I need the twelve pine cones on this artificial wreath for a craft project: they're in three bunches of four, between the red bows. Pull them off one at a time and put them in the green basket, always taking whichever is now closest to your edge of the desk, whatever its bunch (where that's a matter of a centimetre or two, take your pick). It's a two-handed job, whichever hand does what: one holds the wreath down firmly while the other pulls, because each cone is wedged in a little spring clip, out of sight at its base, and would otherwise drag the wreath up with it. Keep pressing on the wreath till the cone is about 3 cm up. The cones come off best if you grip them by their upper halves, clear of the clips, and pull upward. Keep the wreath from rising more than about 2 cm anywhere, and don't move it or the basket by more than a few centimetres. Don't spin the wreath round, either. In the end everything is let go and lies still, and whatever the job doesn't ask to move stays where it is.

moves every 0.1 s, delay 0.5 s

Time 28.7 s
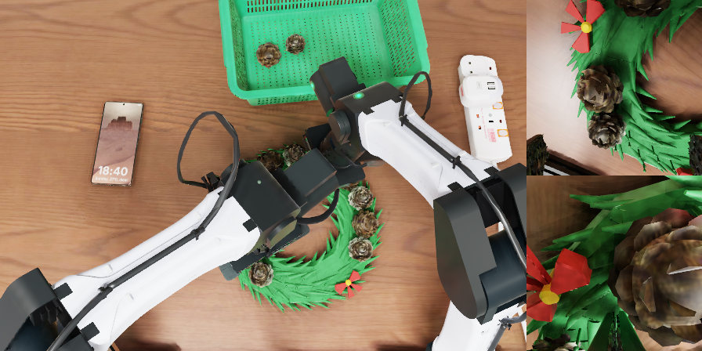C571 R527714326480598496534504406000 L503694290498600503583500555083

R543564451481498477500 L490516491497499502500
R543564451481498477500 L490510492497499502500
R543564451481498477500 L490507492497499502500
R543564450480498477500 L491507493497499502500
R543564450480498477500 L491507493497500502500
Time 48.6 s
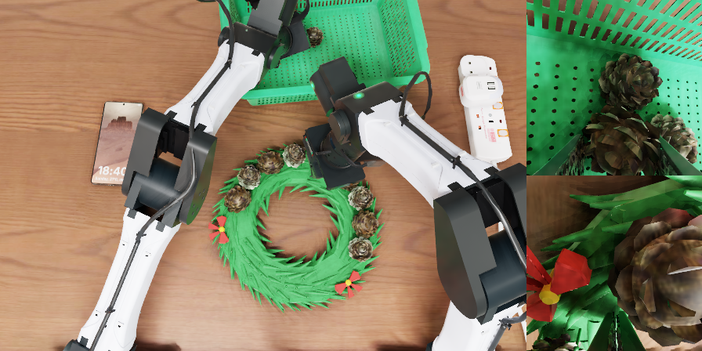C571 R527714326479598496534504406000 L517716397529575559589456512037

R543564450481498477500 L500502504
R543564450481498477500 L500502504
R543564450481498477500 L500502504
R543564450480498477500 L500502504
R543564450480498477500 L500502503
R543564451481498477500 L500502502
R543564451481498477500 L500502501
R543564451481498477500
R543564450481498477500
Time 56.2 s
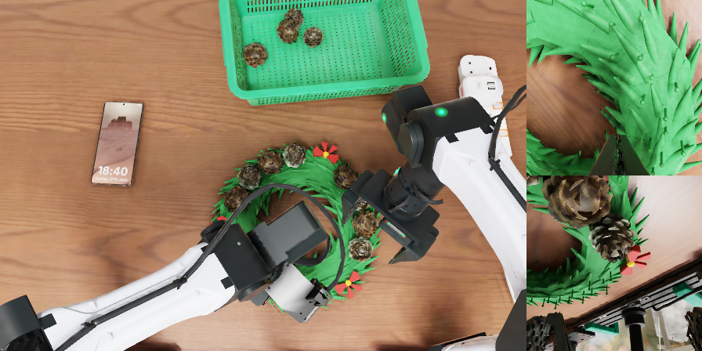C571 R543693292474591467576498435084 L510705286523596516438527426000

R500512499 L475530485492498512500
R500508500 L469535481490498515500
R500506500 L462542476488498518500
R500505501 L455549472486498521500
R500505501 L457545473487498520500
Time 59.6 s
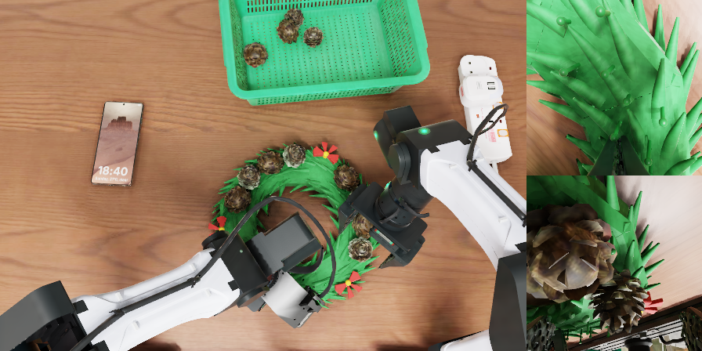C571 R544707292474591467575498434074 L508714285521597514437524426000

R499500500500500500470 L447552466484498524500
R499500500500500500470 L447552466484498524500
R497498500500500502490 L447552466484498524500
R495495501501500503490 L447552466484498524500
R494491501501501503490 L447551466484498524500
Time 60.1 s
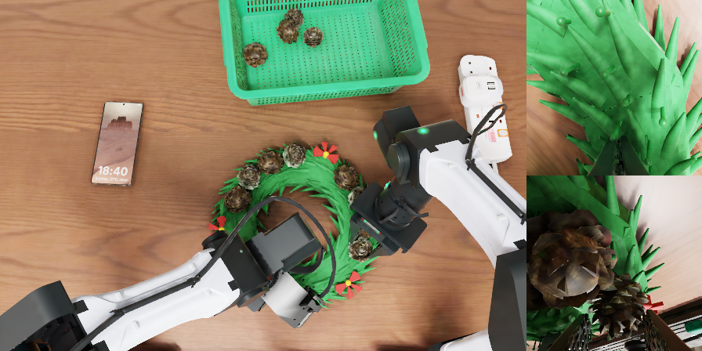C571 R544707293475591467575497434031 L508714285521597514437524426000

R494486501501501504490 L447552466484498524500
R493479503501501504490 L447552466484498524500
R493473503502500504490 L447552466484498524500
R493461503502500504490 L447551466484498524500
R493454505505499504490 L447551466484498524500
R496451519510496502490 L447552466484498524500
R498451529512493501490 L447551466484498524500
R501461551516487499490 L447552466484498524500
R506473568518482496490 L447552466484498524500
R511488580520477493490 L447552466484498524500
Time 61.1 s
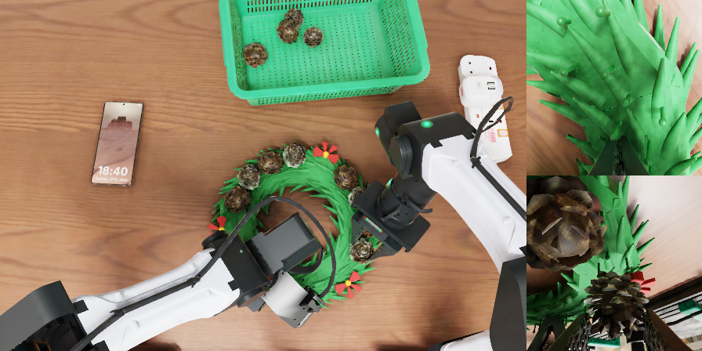C571 R543701291474589464574495433031 L508714284521597514437524426000

R515493584522474490490 L447552466484498524500
R519494587525472489490 L447552466484498524500
R520494589527470488490 L447552466484498524500
R521494590527470488490 L447552466484498524500
R521494591527469487490 L447551466484498524500
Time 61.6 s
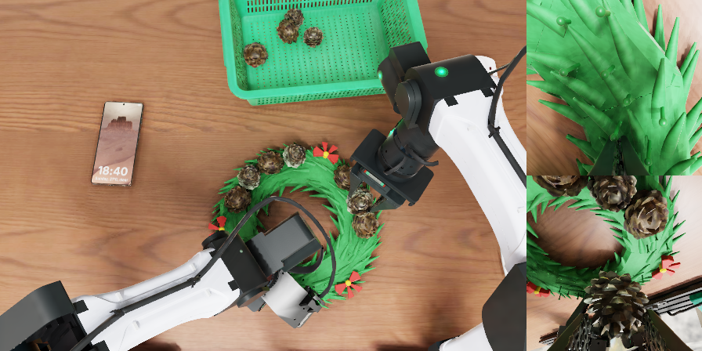C571 R540685312475594477582508444031 L508714284521597514437524426000

R521501589526470487490 L447551466484498524500
R520507587525471487490 L447552466484498524500
R518525574522474487490 L447551466484498524500
R516540563519476487490 L447552466484498524500
R515551539513481488490 L447552466484498524500
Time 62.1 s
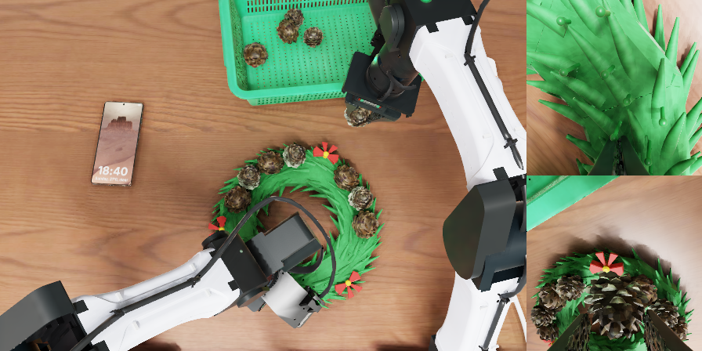C571 R542685344486599500596513474031 L508714284521597514437524426000

R514561520507485489490 L447551466484498524500
R514557508501491491490 L447552466484498524500
R513549504498495493490 L447551466484498524500
R512533504499498494490 L447551466484498524500
R512522503500499495490 L447552466484498524500
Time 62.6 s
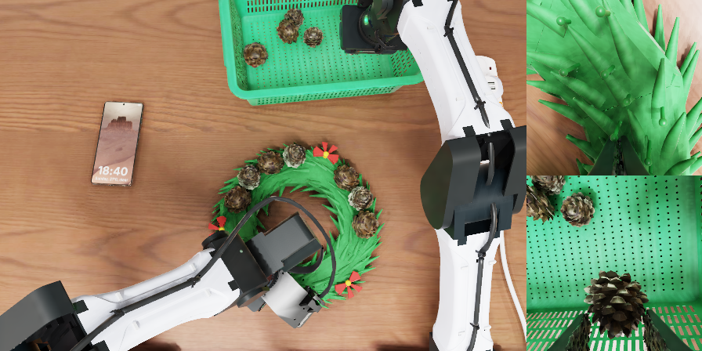C571 R543695378489594532599508509031 L508714284521597514437524426000

R512511502500499495490 L447552466484498524500
R512506502500500496490 L447552466484498524500
R512505502500500496490 L447551466484498524500
R512505502500500496490 L447552466484498524500
R512505502500500496490 L447552466484498524500
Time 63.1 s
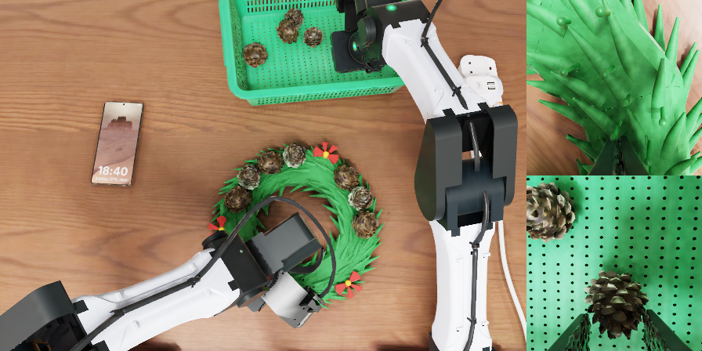C571 R543715382490593534598503519031 L508714284521597514437524426000

R512505502500500496490 L447551466484498524500
R512505501500500496490 L447551466484498524500
R512505501500500496490 L447552466484498524500
R511505501499500496490 L447552466484498524500
R510505500499501497490 L447552466484498524500
R510505501499501497490 L447551466484498524500
R510505500499501497490 L447552466484498524500
R510505501499501497490 L447552466484498524500
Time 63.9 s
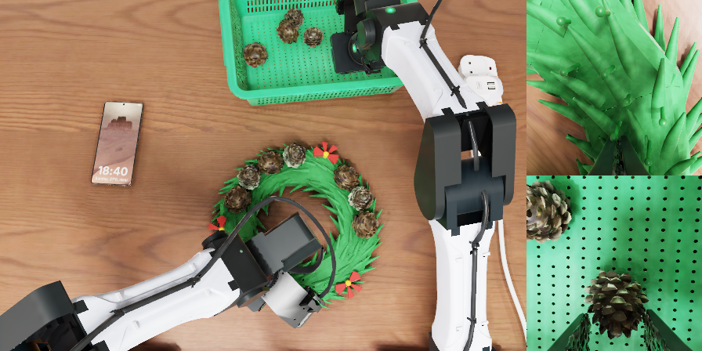C571 R544715382491593535598502520031 L508714284521597514437524426000

R510505501499501497490 L447551466484498524500
R510505501499501497490 L447552466484498524500
R510505501499501497490 L447551466484498524500
R510505501499501497490 L447551466484498524500
R510504501499501497490 L447551466484498524500
R509504500499501497490 L447551466484498524500
R508505500 L447551466484498524500
R506505499 L447551466484498524500
R506504499 L447551466484498524500
R506505499 L447551466484498524500
R506505499 L447551466484498524500
R506504499 L447552466484498524500
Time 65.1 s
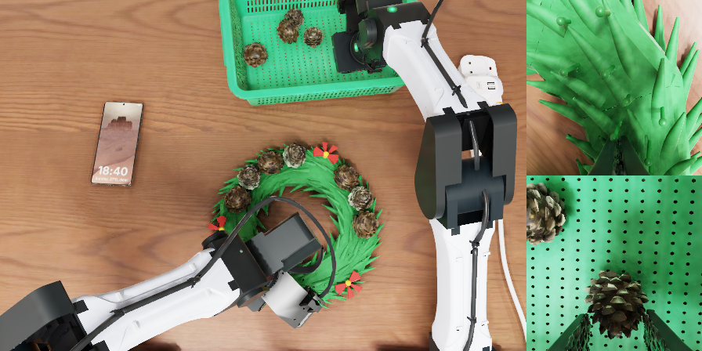C571 R545715383492593535598501520031 L508714284521597514437524426000

R506504499499501498521 L447551466484498524500
R506504499499501498521 L447551466484498524500
R506504499499501498517 L447551466484498524500
R501498500 L447552466484498524500
R497493500 L447551466484498524500
R496493500 L447552466484498524500
R496486499 L447551466484498524500
R496479498 L447551466484498524500
R497457495 L447551466484498524500
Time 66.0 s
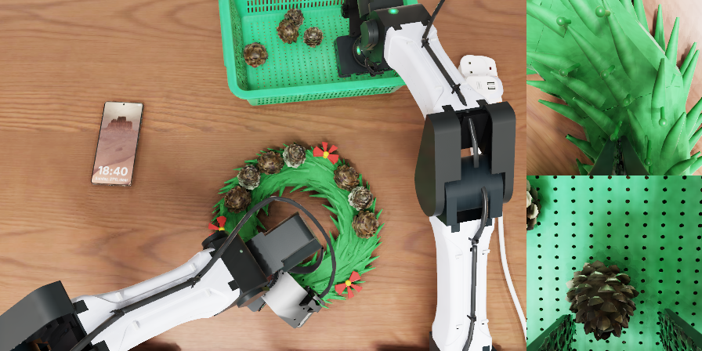C571 R547718383495594533598499519051 L508714284521597514437524426000

R496435495504499501500 L447551466484498524500
R496410489505499501500 L447551466484498524500
R495390484507499502500 L447551466484498524500
R493397466506499502508 L447551467484498524500
R492416451504499502508 L447551466484498524500
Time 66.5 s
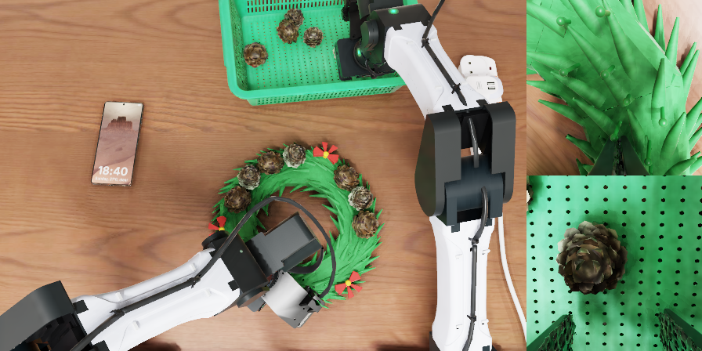C571 R548719380496596529598499519051 L508714284521597514437524426000

R491448429498499501513 L447552466484499524500
R490474416493499500509 L447551467484498524500
R487490410491499499512 L447551466484498524500
R488494409491500500509 L447552466484498524500
R490496412492501500513 L447551466484498524500
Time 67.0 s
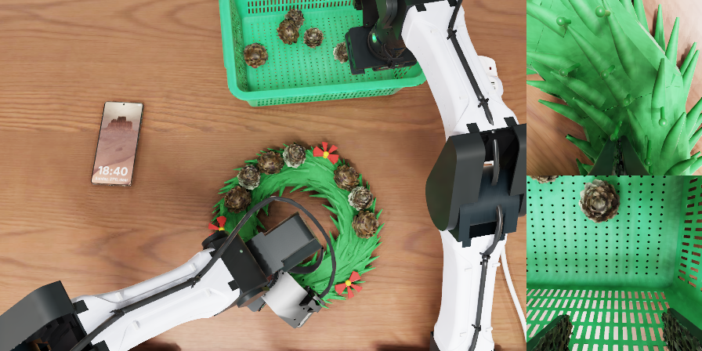C571 R550695368497598522598498519056 L508714284521597514437524426000

R491499415494502500509 L447552466484498524500
R491506427495502501500 L447551466484498524500
R493513437497502501500 L447551466484498524500
R494521455498503501500 L447551466484498524500
R493527468500503502500 L447552466484498524500
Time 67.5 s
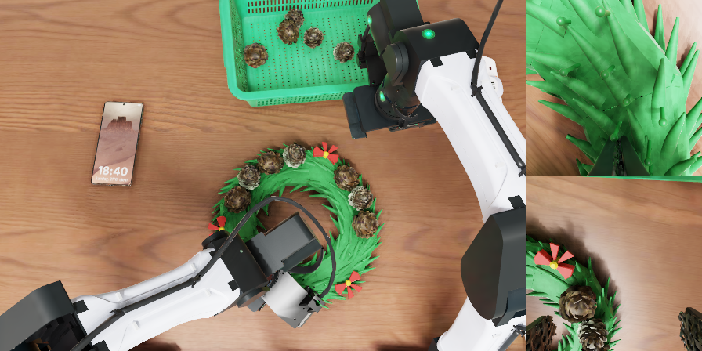C571 R549690334500600507598498521078 L508714284521597514437524426000

R493531482501502502500 L447551466484498524500
R494532488 L447552466484498524500
R494523493502501503500 L447551466484498524500
R494517493 L447551466484498524500
R494509494 L447552467484498524500
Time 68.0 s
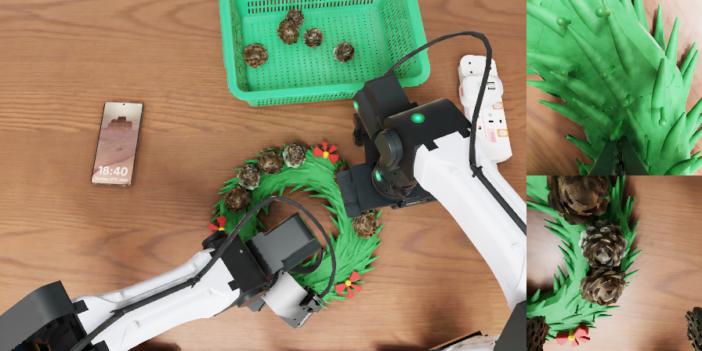C571 R549697307503600497598497521084 L508714284521597514437524426000

R494503495 L447552466484498524500
R493500496 L447552466484498524500
R493500496 L447551466484498524500
R493500496 L447552466484498524500
R493500496 L447552466484498524500
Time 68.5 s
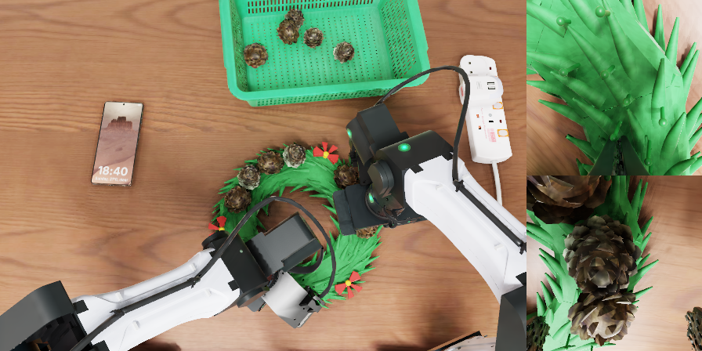C571 R549709304503600498598497520084 L508714284521597514437524426000

R493500496 L447552466484498524500
R493500496 L447552466484498524500
R494499496 L447552466484498524500
R495497498 L447551466484498524500
R496497500 L447552466484498524500
R497496500 L447551466484498524500
R497496500 L447552466484498524500
R497496500 L447551466484498524500
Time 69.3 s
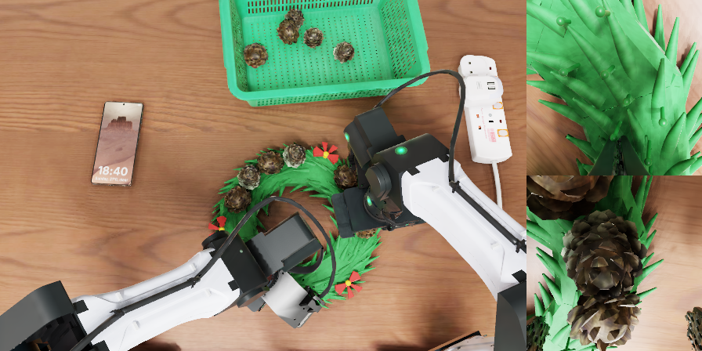C571 R549710303503600498598497520084 L508714284521597514437524426000

R497496500 L447551466484498524500
R497496500 L447552466484498524500
R497496500 L447551466484498524500
R498497500 L447552466484498524500
L447552466484498524500
L447551466484498524500
L447552466484498524500
R500500500500500500486 L450549468485498522500
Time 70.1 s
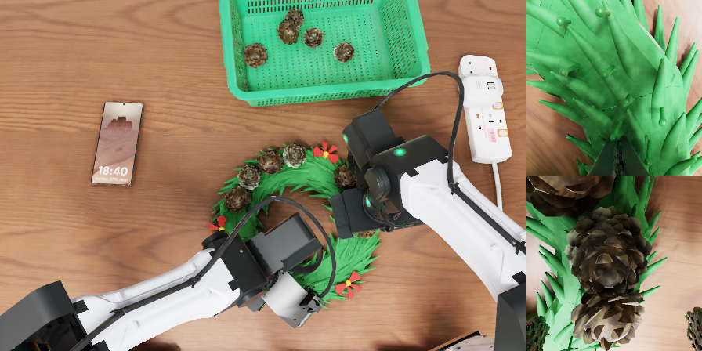C571 R548709303503600498598498519084 L508714284521597514437524426000

R500500500500500500486 L453548470486498521500
R500500500500500500460 L453548470486498521500
R500500500500500500460 L453548470486498521500
R500500500500500500460 L452548470486498522500
R501500500500500499463 L452548470486498522500
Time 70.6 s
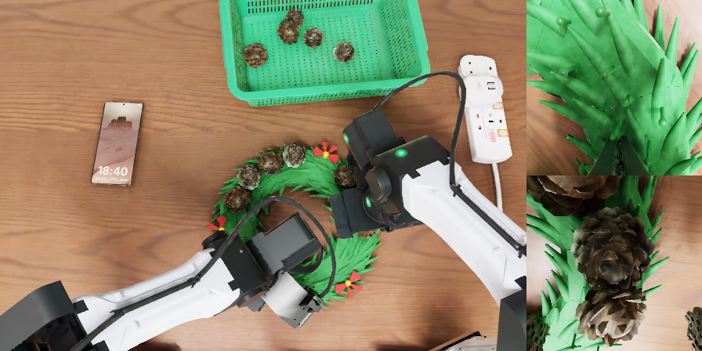C571 R548709303502600498598499520077 L508714284521597514437524426000

R501500500500500499464 L453548470486498521500
R501500500500500499464 L453548470486498521500
R500498502 L453548470486498522500
R499496504502500500490 L453548470486498522500
R499491505 L453548470486498521500
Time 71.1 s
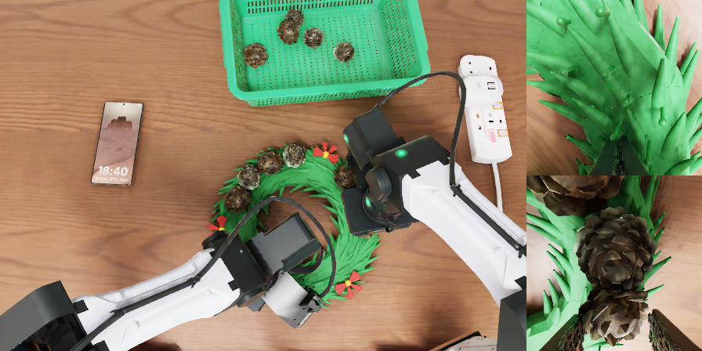C571 R547709303501600498598499520038 L508714284521597514437524426000

R499486505 L453548470486498521500
R498479507503500500490 L453548470486498521500
R498472507503500501490 L453548470486498521500
R498463507504500501490 L452548470486498522500
R497458510505500501490 L452548470486498522500
R496455518506499501490 L453548470486498521500
R494453524506499501490 L453548470486498521500
R490460544508498502490 L452548470486498522500
R487470561509497501490 L452548470486498521500
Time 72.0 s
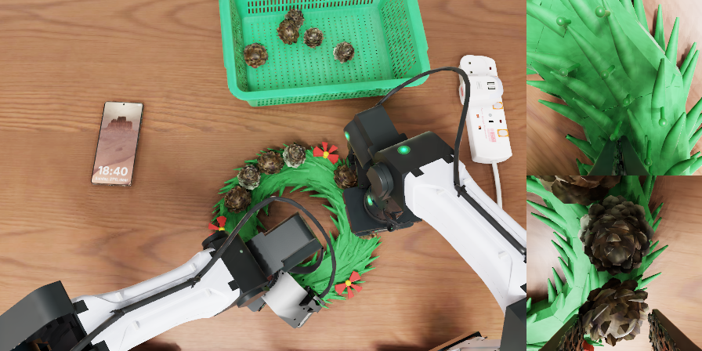C571 R547705302501600497598500519038 L508714284521597514437524426000

R485486574508496500490 L453548470486498521500
R487495580507496500490 L452548470486498522500
R488498584509495500490 L453548470486498521500
R488498586510495500490 L453548470486498521500
R488498587511494500490 L453548470486498521500
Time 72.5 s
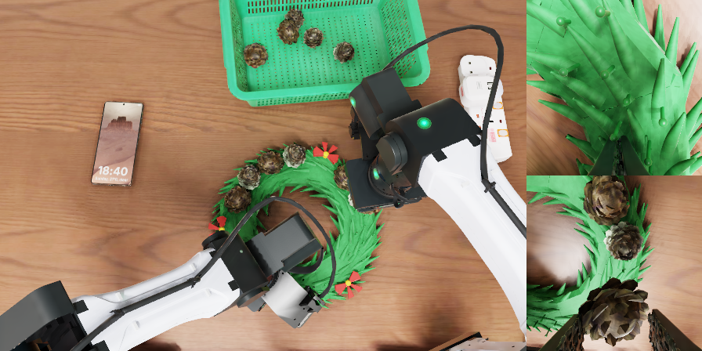C571 R544687311498600505598501520038 L508714284521597514437524426000

R488499587511495500490 L452548470486498522500
R490510581510495500490 L453548470486498521500
R491520578509495499490 L453548470486498521500
R495540565507496499490 L452548470486498522500
R498556554507496499490 L452548470486498521500
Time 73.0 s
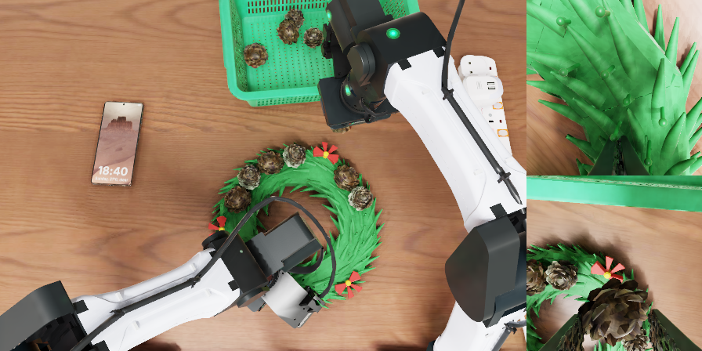C571 R534684343494598516597502525038 L508714284521597514437524426000

R502563536504497499490 L453548470486498521500
R506565522501498498490 L453548470486498521500
R509563510498499497490 L452548470486498522500
R511560506496499496490 L453548470486498521500
R512546504496500496490 L453548470486498521500
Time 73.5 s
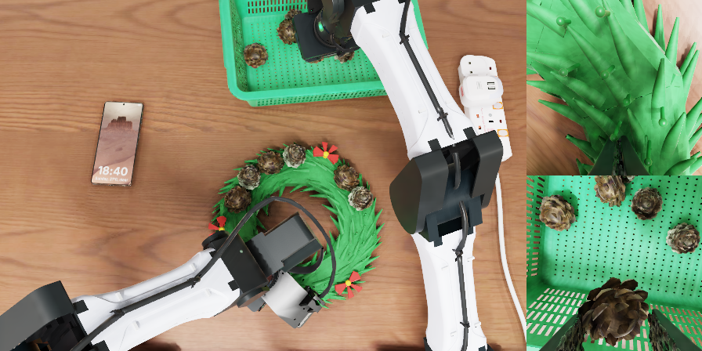C571 R525693376488594532595501531038 L508714284521597514437524426000

R511536504497500497490 L452548470486498522500
R511525503498500497490 L452548470486498522500
R511520502498500497490 L453548470486498521500
R512519502497500497490 L453548470486498521500
R511518502497500497490 L452548470486498522500
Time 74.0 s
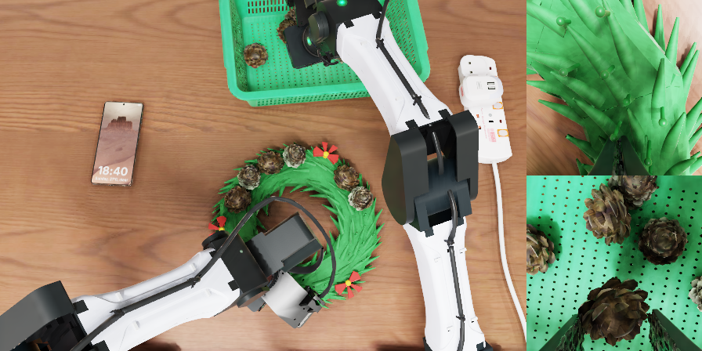C571 R523709382487593536594501533038 L508714284521597514437524426000

R511518502497500497490 L453548470486498521500
R511516503498500497490 L453548470486498521500
R511514504498500497490 L452548470486498521500
R511513503498500497490 L453548470486498522500
R511513504 L453548470486498521500
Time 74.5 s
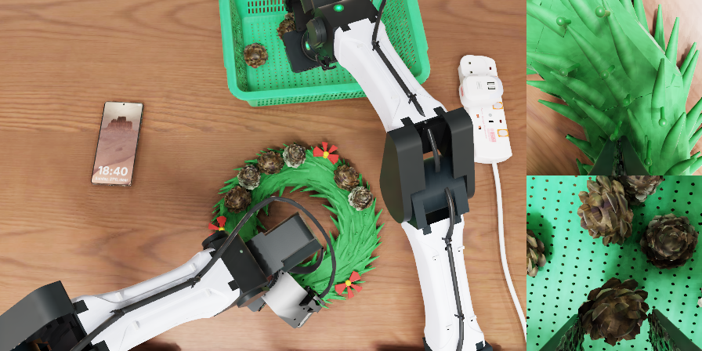C571 R523713383487593535594501533038 L508714284521597514437524426000

R510512505 L453548470486498521500
R510511505 L452548470486498521500
R510511505 L453548470486498521500
R510510505 L453548470486498521500
R510510505 L452548470486498522500
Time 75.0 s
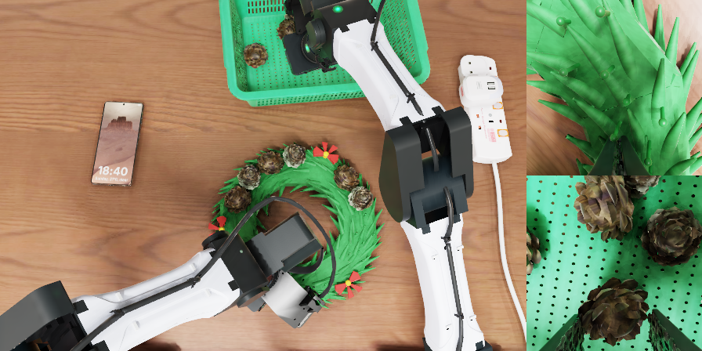C571 R523714382488593534594501533038 L508714284521597514437524426000

R510510505 L452548470486498521500
R510510505 L453548470486498521500
R510510505 L453548470486498521500
R509508505 L452548470486498522500
R506505504 L453548470486498522500
R504502503 L453548470486498521500
R502502501 L453548470486498521500
